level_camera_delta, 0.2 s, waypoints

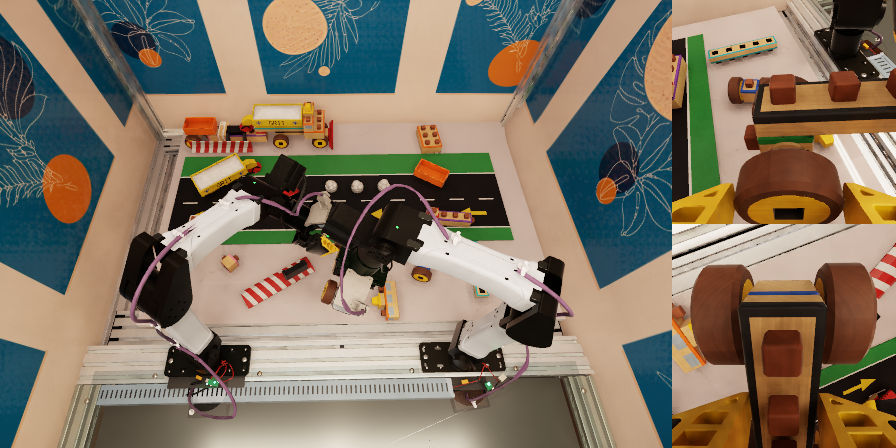R 29 730 296, -25 96 7, -92 -26 28, 31. L 2 747 397, 83 50 -24, -29 3 -96, 51. Camera 943, 0 87 50, 100 0 0

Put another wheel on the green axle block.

R498499501501500501469 L503502500501500501459
